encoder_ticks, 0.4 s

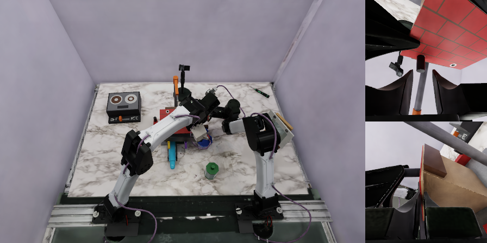R joints 14 128 68 73 -69 76, 407 -26 160, 11 99 8, 44 2 -90, 5. L joints -49 124 124 -70 -29 103, 407 10 205, 56 12 -82, -47 86 -20, 33. Camera -158 45 954, 56 -2 -83, -2 -100 2
2206,3510,2822,2883,1259,2915,5,1486,3464,3454,1246,1714,3220,33

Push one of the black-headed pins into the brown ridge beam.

2206,3510,2822,2883,1259,2915,0,1413,3364,3371,1168,1729,3079,34
